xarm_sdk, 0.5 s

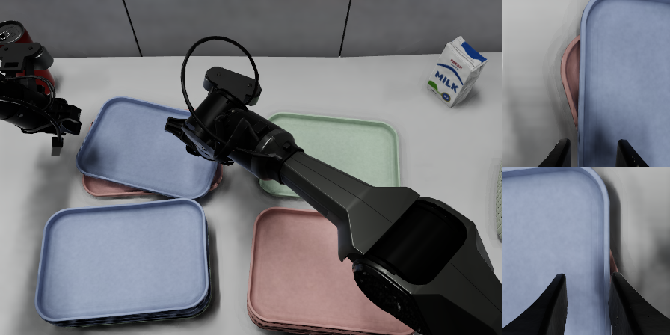R 427 53 80, 43 11 -90, -25 -94 -24, 23. L 463 289 86, 26 -31 -91, -23 -94 25, 23. Camera 16 -11 724, 50 1 -87, -1 -100 -1
right.set_servo_cartesian([427.4, 53.1, 79.9, -165.2, -22.2, -20.9])
right.set_gripper_position(199)
left.set_servo_cartesian([463.2, 288.7, 86.1, 164.5, -18.5, -8.9])
left.set_gripper_position(192)

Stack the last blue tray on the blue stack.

right.set_servo_cartesian([430.2, 52.2, 70.4, -165.0, -22.3, -20.8])
right.set_gripper_position(205)
left.set_servo_cartesian([466.2, 287.0, 70.0, 165.2, -18.9, -9.6])
left.set_gripper_position(202)
